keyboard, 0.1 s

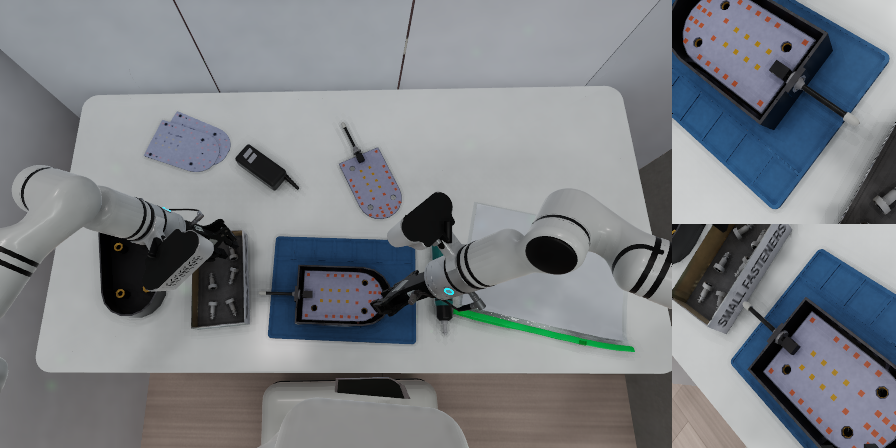R 55 720 84, -49 87 -10, 65 44 62, 22. L -221 755 182, 34 94 5, -74 30 -61, 21. Camera 852, -3 96 29, 100 3 0

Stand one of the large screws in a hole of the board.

R> d9 r5 s2 k3 e4 x1 L> a6 f2 w5 i1 e3 j2 x1
